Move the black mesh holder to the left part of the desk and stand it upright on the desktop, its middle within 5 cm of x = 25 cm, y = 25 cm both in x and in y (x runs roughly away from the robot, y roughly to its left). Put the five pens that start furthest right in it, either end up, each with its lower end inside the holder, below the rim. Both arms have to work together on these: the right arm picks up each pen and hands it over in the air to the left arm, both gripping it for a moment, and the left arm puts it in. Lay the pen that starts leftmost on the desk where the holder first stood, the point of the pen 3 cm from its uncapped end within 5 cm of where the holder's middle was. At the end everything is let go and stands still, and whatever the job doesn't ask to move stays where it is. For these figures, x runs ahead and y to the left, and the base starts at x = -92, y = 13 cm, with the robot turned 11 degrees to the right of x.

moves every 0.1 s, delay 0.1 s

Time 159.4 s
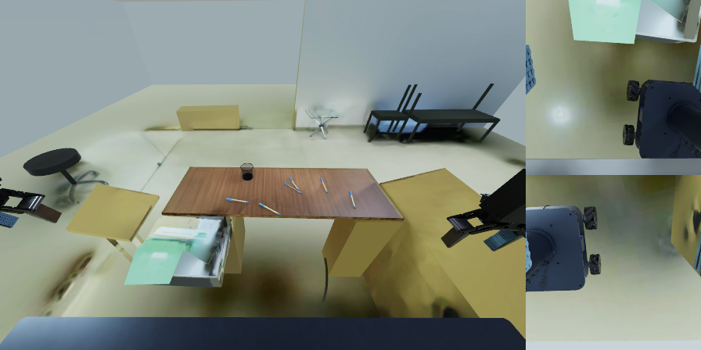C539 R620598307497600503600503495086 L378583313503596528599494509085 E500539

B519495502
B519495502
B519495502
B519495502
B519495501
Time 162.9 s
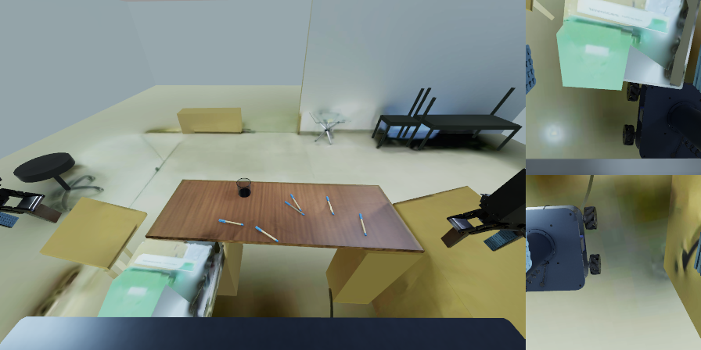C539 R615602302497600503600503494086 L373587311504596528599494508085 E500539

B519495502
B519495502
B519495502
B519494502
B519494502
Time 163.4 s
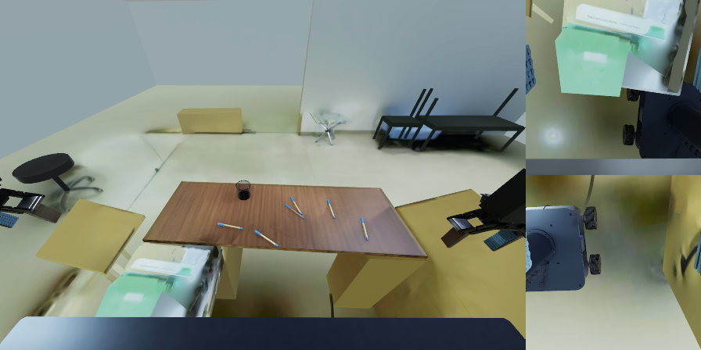C539 R616600304497600503600503494086 L374585312504596528599494508085 E500539

B519495501
B519495501
B519495502
B519495502
B519495502
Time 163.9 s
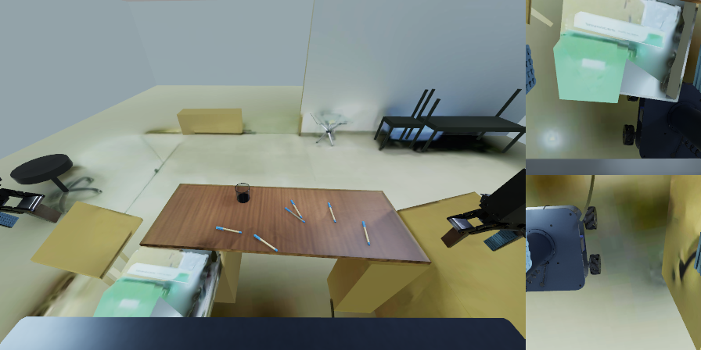C539 R614599305497600503600503494086 L372584312504596528599494509085 E500539

B518495502
B518495502
B518495502
B519495502
B519495502
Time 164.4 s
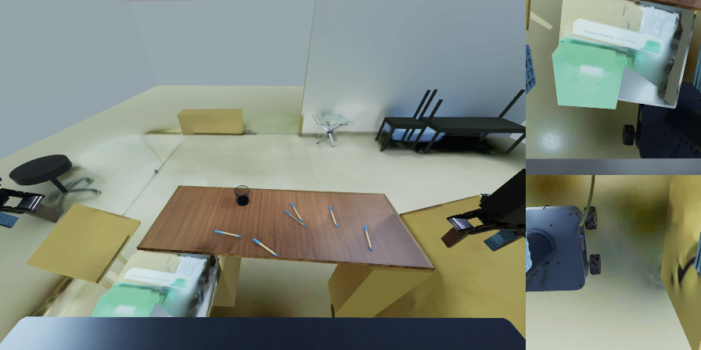C539 R616597304497600503600503494086 L374582313504596528599494508085 E500539

B519495502
B519495502
B519495502
B519495501
B519495501
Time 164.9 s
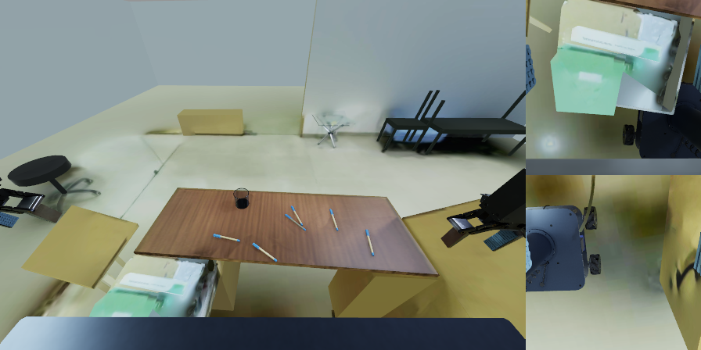C539 R617600307497600503600503494086 L375585315504596528599494508085 E500539

B519495502
B519495502
B518495502
B518495502
B518495502
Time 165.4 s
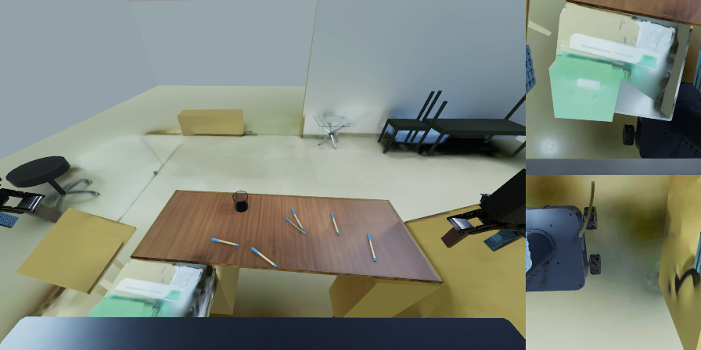C539 R618599307497600503600503494086 L376584315504596528599494508085 E500539

B519495502
B519495502
B519494501
B519494502
B519495502
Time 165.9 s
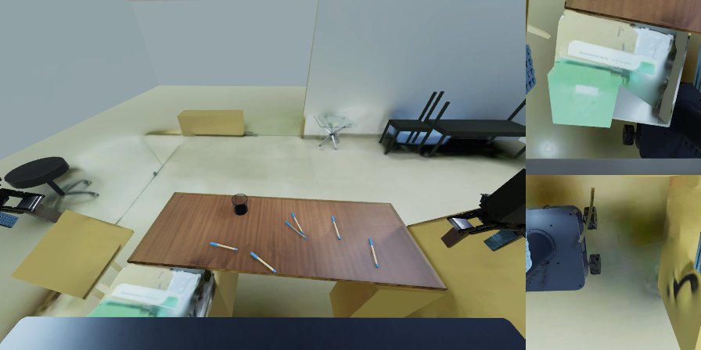C539 R619598300497600503600503494086 L377584307504596528599494508085 E500539

B519495502
B519495502
B519495502
B519495502
B519495501
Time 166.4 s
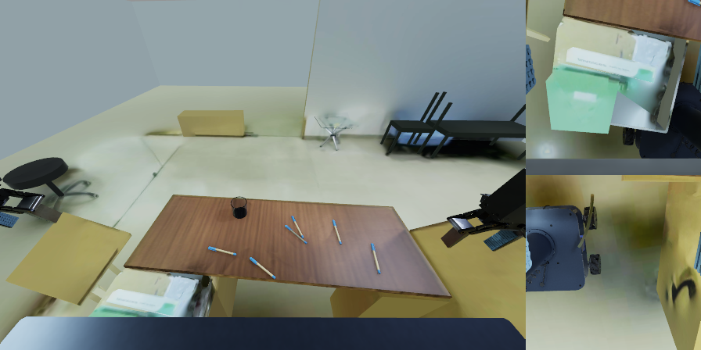C539 R617602305497600503600503495086 L375587310503596528599494510085 E500539

B518495501
B518495502
B518495502
B519495502
B519495502
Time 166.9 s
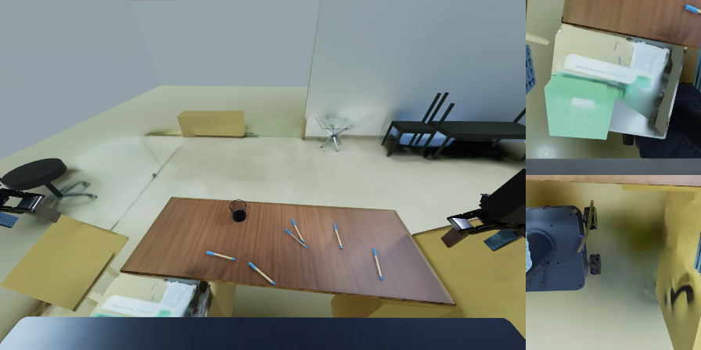C539 R617600303497600503600503493086 L375585313504596528600494508085 E500539

B519495502
B519495502
B519495502
B519495502
B519495501
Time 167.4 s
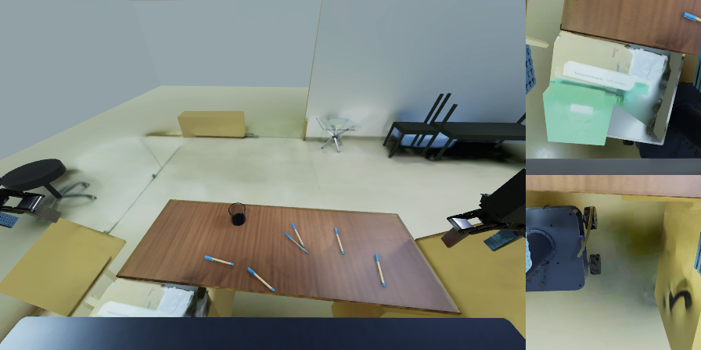C540 R615601303497600503600503493086 L373587313504596528600494507085 E500539

B519494501
B519494502
B519494502
B519495502
B518495502
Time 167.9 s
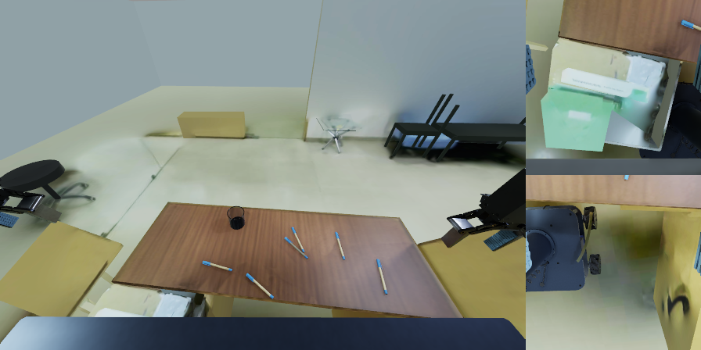C540 R615598302497600503600503494086 L372584310504596528599494508085 E500539

B518495502
B518495502
B519495502
B519495502
B519495502
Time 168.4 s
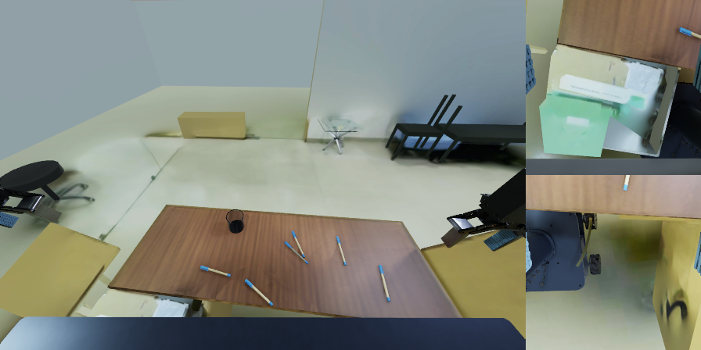C539 R615600303497600503600503494086 L373586311504596528599494508085 E500539

B519495502
B519495501
B519495501
B519495502
B514496501
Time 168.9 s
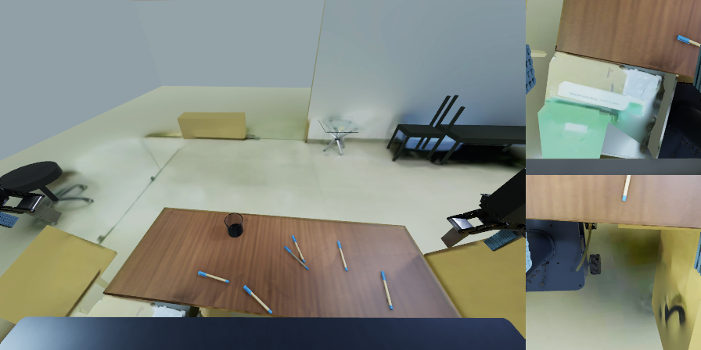C539 R614598305497600503600503494086 L372583312504596528599494508085 E500539

B509497501
hold
hold
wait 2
L505505505
L511511510
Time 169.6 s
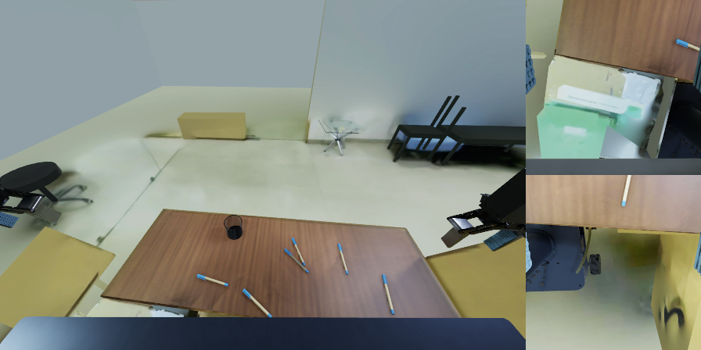C539 R616599304497600503600503495086 L374584311503596528599494509085 E500539

L521522519499500501495
L529530526498500501495
L534535529498501501492
L536537531498501501495
L537537532498500501494
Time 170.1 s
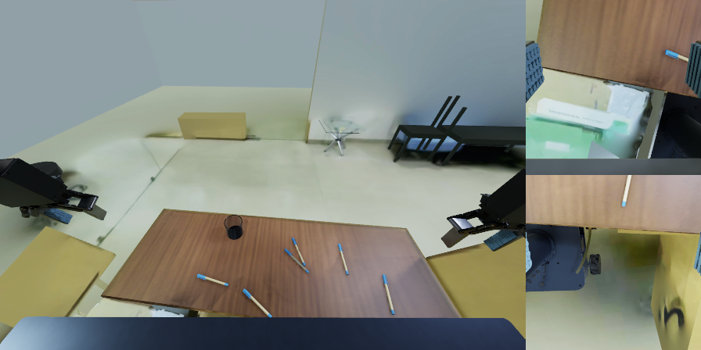C539 R616599304497600503600503495086 L388598323503596526599494509077 E500539

L537537533
L537538533499501501493
L537538532
L538538532498501501493
L538538532498501501495
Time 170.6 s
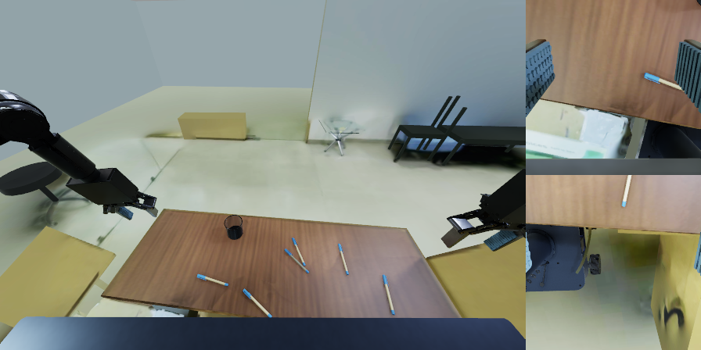C539 R616599304497600503600503495086 L406617341502597524599496510068 E500539

L538538532498501501493
L538538531
L539538531498500501494
L538538532
L539538532498501501493
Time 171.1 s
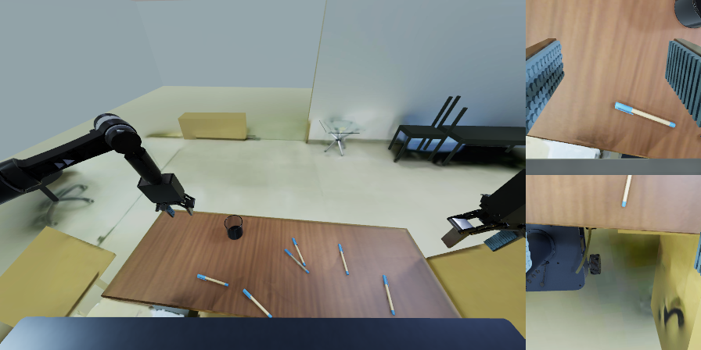C539 R616599304497600502600503495086 L425637359500598521599498511058 E500539

L539537531498501501495
L540537531499501501493
L539538531499500501500
L537536529498500500494
L536534528
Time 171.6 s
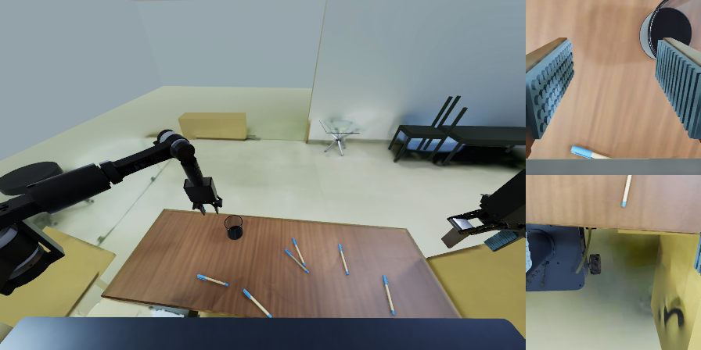C539 R616599304497600502600503495086 L444656376498598519599499511048 E500539

L527525520
L519516512499500501500
L509507505
L505502500
hold
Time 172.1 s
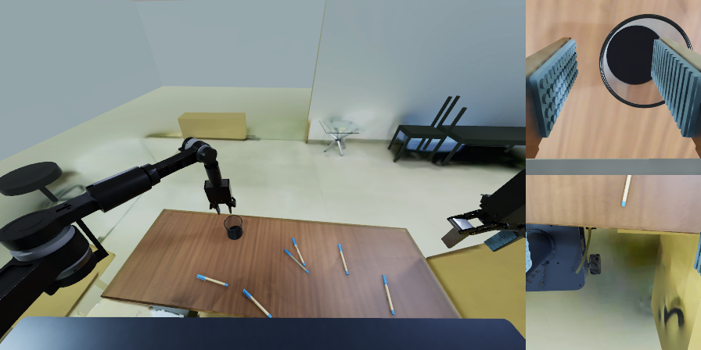C539 R616599304497600502600503495086 L455665384498598517599500511044 E500539

hold
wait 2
L498512497
L496524494
L494540491500500500490
L493551489500500500490
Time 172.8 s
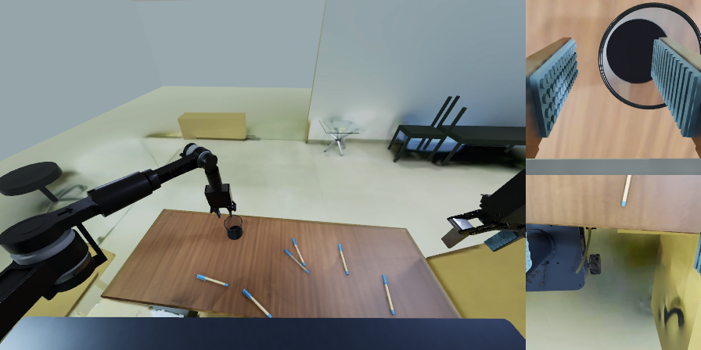C539 R616599304497600502600503495086 L454672382498598517599500510043 E500539

L495545492500500500485
L497535497500500500494
L499522499500500500489
L501512499500500500493
L501505499500500500483
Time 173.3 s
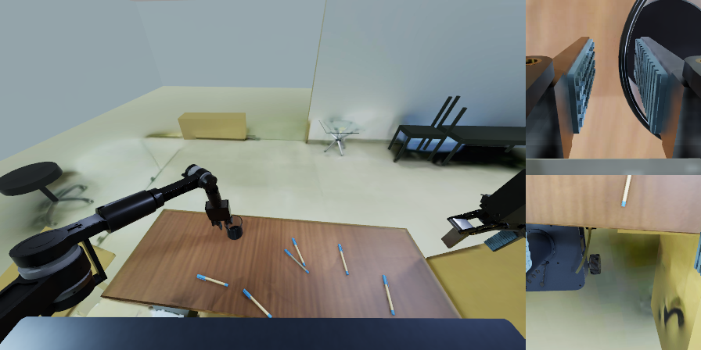C539 R616599304497600502600503495086 L451690380498598517599500512021 E500539

L500501500500500500487
L500500500500500500493
hold
hold
hold
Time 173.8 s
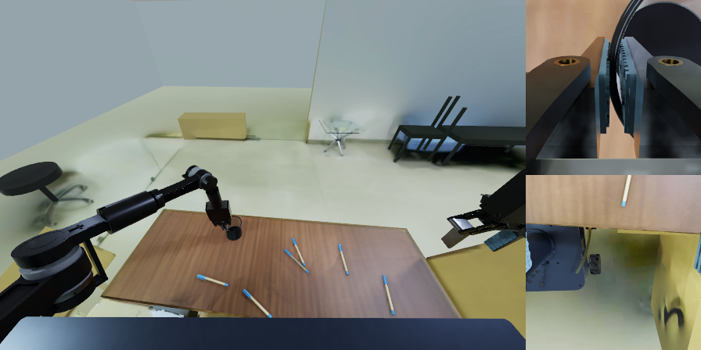C539 R616599304497600502600503495086 L451691380498598518599500512005 E500539

R501508502 L500492500500500500507
R502517504500501500500 L500484500
R504533507499503500491 L491478500
R506546510499503499491 L481475500
R508554512499504499487 L465484499
R508558512499504500494 L453493498
